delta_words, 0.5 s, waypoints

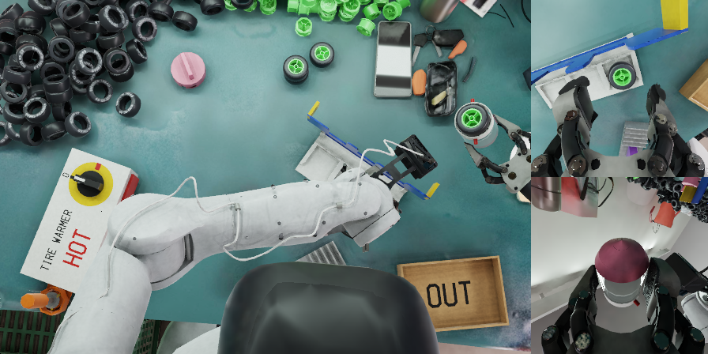R 365 1086 265, -65 15 75, -69 31 -66, 60. L 214 1207 174, 30 93 20, 60 -2 -80, 65. Camera 1299, 0 99 17, 100 0 0

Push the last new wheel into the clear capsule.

R right 0 close 41 L right 4 down 63 near 4 cw 1 tipleft 1 open 1
